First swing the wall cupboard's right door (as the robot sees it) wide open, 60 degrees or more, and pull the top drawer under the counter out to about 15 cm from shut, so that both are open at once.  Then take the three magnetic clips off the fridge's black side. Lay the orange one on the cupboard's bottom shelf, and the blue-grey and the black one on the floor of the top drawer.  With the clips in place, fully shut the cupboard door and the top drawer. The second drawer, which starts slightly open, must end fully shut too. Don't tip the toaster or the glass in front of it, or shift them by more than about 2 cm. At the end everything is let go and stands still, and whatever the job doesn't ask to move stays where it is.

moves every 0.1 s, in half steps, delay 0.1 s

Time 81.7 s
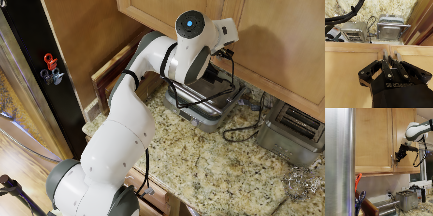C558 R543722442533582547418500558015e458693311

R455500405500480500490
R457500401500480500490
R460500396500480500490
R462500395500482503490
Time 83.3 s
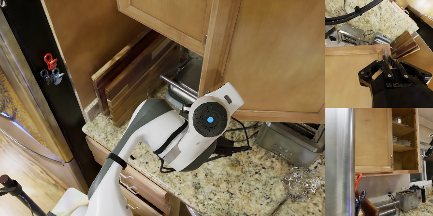C558 R529722386509582557401500516015e444706267

R515498396498484501490
R520498397497482500490
R523498397494482499490
R527498396494482499490
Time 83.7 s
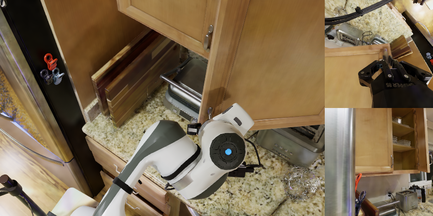C558 R531722372503580560400500505015e443711260

R532498395492482499490
R533498397492482499490
R539498395492482499490
R543498397490482500490
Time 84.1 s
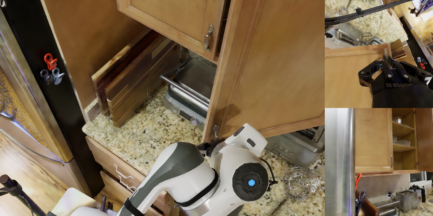C558 R535723359497579561400500494015e445714256

R544498401490482500490
R536498423489488499490
R533498433489490499490
R531498442489492499490
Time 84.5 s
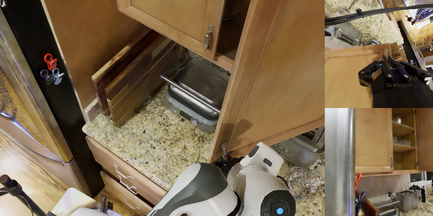C558 R540723348491579561401501485015e449716254

R532498444489494499490
R530498445487494500490
R528498449487496500490
R526498456487498500490
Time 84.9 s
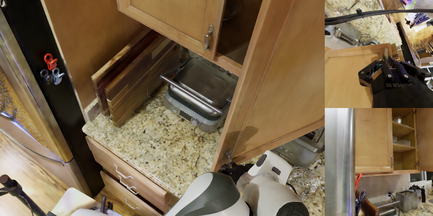C558 R542723343489579561402501480015e452717253

R525498457487498500490
R524498460487498500490
R524498460487498500490
R523498461487500500490
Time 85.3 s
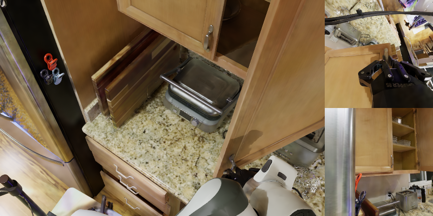C558 R544723340487578561403501477015e454717252

R521498465486500498490
R518498471486502498490
R514498473486504498490
R514498473486504498490
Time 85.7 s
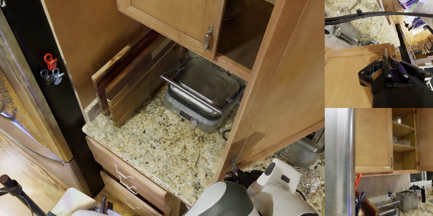C558 R545723338486578561403501476015e455717252

R514498473486504498490
R514498473486504498490
R511498478487504500490
R507498487491502502490
R502498493
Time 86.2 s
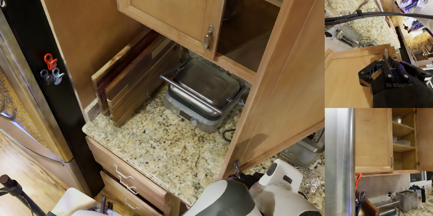C558 R546723336487581557403501477015e456716253

hold
hold
hold
hold
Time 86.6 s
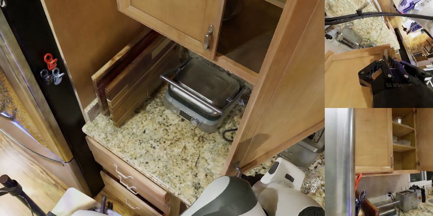C558 R547723335487583555403500477015e456714255

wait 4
R498498501
R497498502
R497498502503500500521
R497498502503500500521
R497498502503500500520
R501496504503500500512
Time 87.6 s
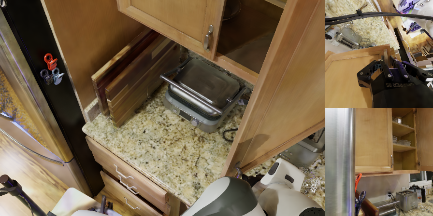C558 R546722334487582555403500477028e456715255

R501498507
R502500509
R503502508
R503502508
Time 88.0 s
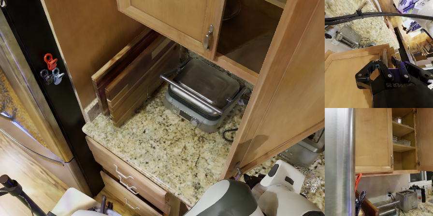C558 R546722334486582556403500476035e456715254

R503502508
R505502506
R505502503
R505502503
R500470474496506498500
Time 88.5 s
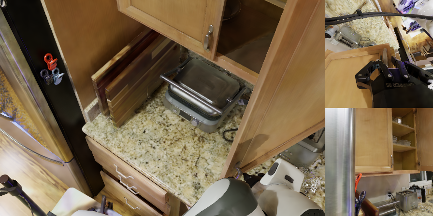C558 R546722335486582556403500476035e456715254

R493440447493510498500
R468456444488518497500
R443486451482524497500
R423522464478528497500
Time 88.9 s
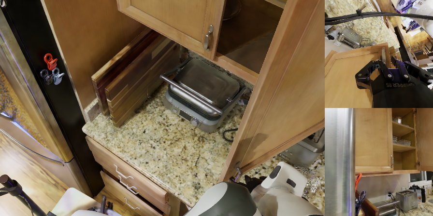C558 R546718332488582556402499480035e456715254

R432536475480522498500
R429552478479522496500
R425560480479524496500
R418566481478528495500
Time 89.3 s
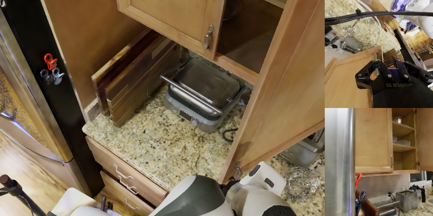C558 R536719329493586550400497491035e444715256

R431556484484524492500
R433556497484520490500
R435558508484518490500
R432564521483516491500
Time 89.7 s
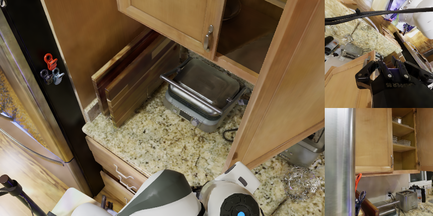C558 R525727329497591542400496503035e432719255

R447554517484514490500
R453552527485508491500
R459550538485504491500
R457552552487502493500
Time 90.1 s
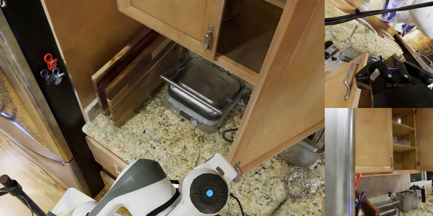C558 R516733334500593536400497507035e425723255

R464544544489502493500
R462542551491500495500
R458542556491498495500
R454544565492498496500
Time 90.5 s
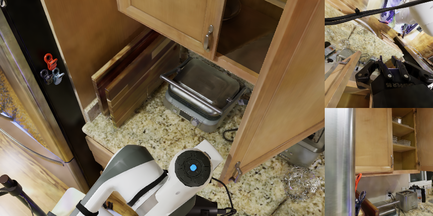C558 R511740342500595530400498507035e424723256

R463536553492498496500
R464540554492496496500
R466544557492496496500
R463552566489494496500
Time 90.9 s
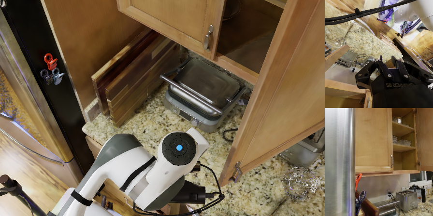C558 R505745350500596526400499505035e424722257

R471544554490496497500
R472550555489494496500
R474552557490494497500
R470560562489492496500
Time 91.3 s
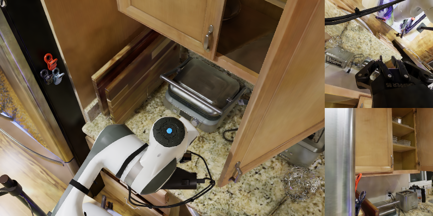C558 R500752360499598522400499501035e426720258

R477552552490494497500
R479556550489492496500
R480560552489492496500
R476568557489490496500
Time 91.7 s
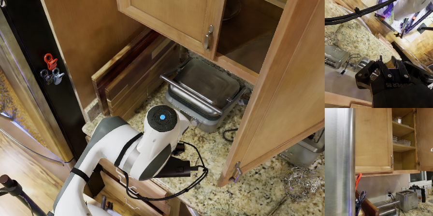C558 R496760369499598518400499496035e429716261

R481558546489492496500
R481562546489490496500
R481564546489488496500
R477572552489488496500
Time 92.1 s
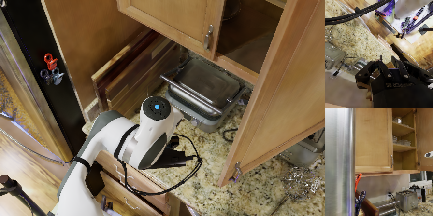C558 R492769376499599513400500491035e432711265

R481560541492490496500
R477564539491488495500
R474568538492488493500
R468576541491486492500
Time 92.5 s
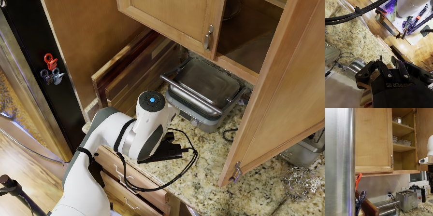C558 R489777382498600509401500486035e436707269

R472564532492488493500
R470568529492488493500
R468570528494486492500
R462578530494484492500
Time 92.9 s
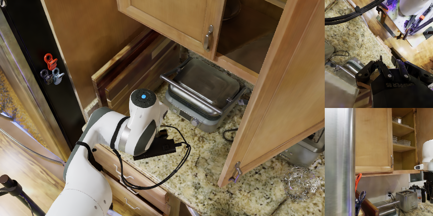C558 R485787388500600505402501479035e439703274

R469566522494486492500
R465568520495486491500
R464570519497486490500
R457578519497484490500
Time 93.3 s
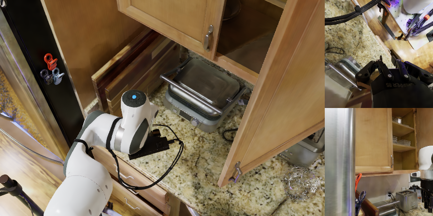C558 R479798392503600502404503471035e443699281

R463566512497486490500
R462568510497486490500
R460570511497484490500
R457578514497482490500
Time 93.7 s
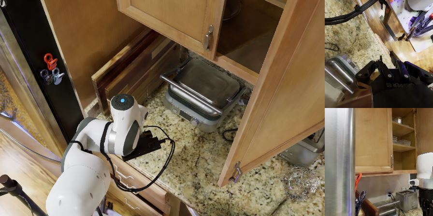C558 R472809395506600502407506464035e444697286

R466566509497486490500
R465568510497486490495
R465572510497484487495
R460578514496480485500
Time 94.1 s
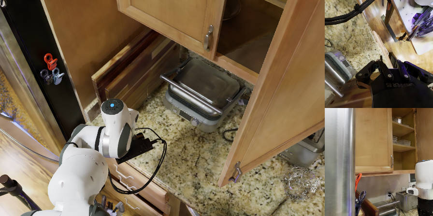C558 R466819397508600501409508458032e446695294

R469566509497482487500
R466570512496482488500
R464572513497482487500
R461580516497480487500
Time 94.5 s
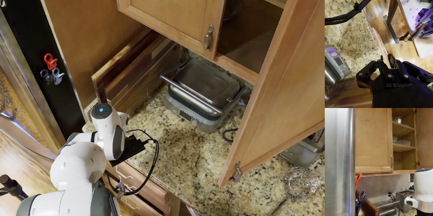C558 R460828399512599501413511452030e447693303

R467566513497484490500
R467570516497484490500
R466570522497482490500
R460578527497480490500
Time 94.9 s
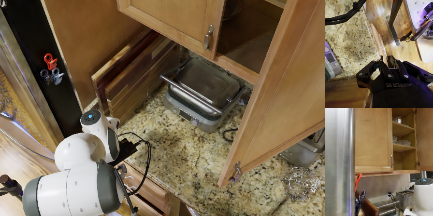C558 R453839400518598501418515445030e449693317

R463566524497484492500
R462572526497486492500
R461576528498484491500
R458584528500482490500
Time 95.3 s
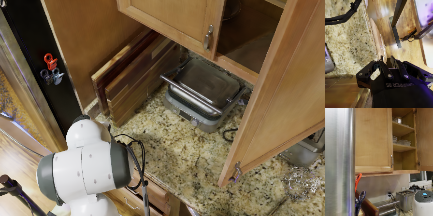C558 R448849401523597501424519438030e454696331

R465572523498486491500
R471578521500488487496
R477582523504488479500
R480590523507486474500
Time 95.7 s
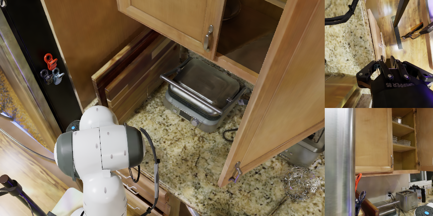C558 R442860402527596502428522434027e459702347

R482576522507488477500
R486580521510488474500
R495582522513490472500
R500584523516490469500
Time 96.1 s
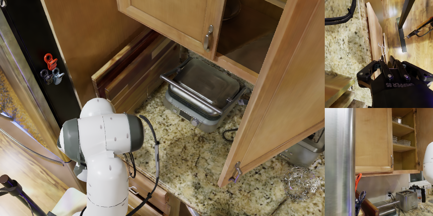C558 R439872402537593506434531431026e458710361

R499568521514490476500
R497560522513490477500
R500550526514492479500
R503542526513492482500
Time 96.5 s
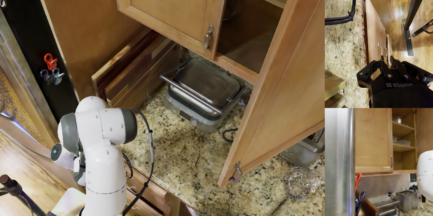C558 R439882402546588510440540431026e453719371

R502536524513492484500
R502528524512492486500
R502522524511492488500
R502518524511492488500
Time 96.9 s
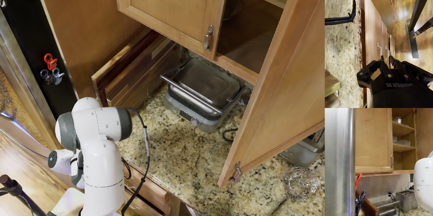C558 R439889402553583514444547432026e449726376

R502516524510492490500
R502514524510492490500
R500512526510492490500
R499506524509492493500
